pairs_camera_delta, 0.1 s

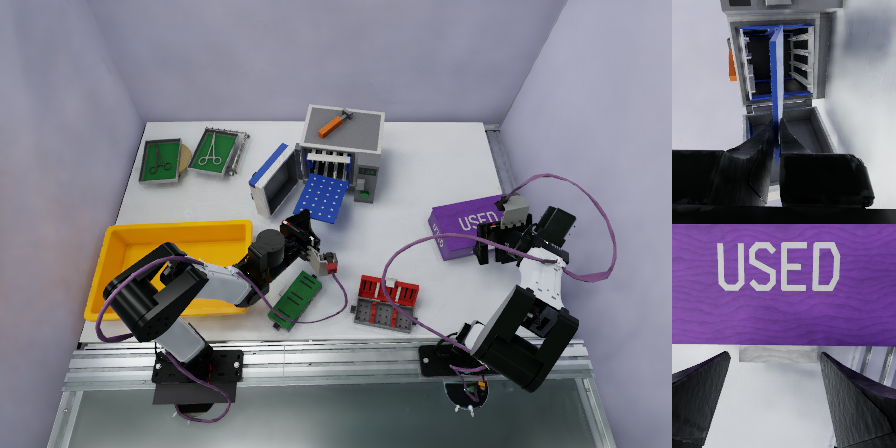R 390 54 981, -18 -25 95, 97 -19 13, 82. L -70 -21 963, 60 -57 56, -8 65 75, 4. Camera 956, 1 -49 -87

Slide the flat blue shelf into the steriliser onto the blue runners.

R: position x=+2 y=+0 z=+2 rotation rx=-0.7 ry=+0.0 rz=+0.1 grip=-1 | L: position x=+3 y=-13 z=-7 rotation rx=+1.4 ry=+1.4 rz=-0.2 grip=-4
